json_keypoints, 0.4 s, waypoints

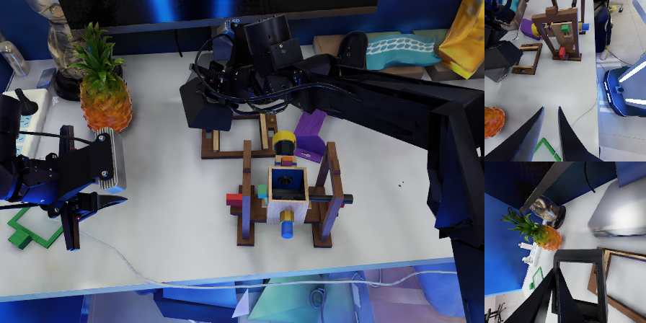R 586 -69 145, 62 60 -51, 11 -71 -69, 6. L 405 87 143, 18 -67 -72, -96 4 -28, 22. Camera 71 -12 607, 59 -15 -80, -25 -97 0
{"right": {"points": [511.1, -140.4, 205.8, 584.2, -59.5, 154.1, 587.2, -78.2, 135.7]}, "left": {"points": [383.8, 168.3, 229.3, 385.4, 88.3, 137.5, 425.3, 86.7, 149.0]}}

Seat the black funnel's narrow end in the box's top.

{"right": {"points": [474.0, -128.8, 240.7, 549.4, -35.5, 230.4, 551.5, -41.4, 211.4]}, "left": {"points": [334.5, 165.3, 236.2, 377.0, 83.8, 156.3, 406.4, 81.8, 184.5]}}
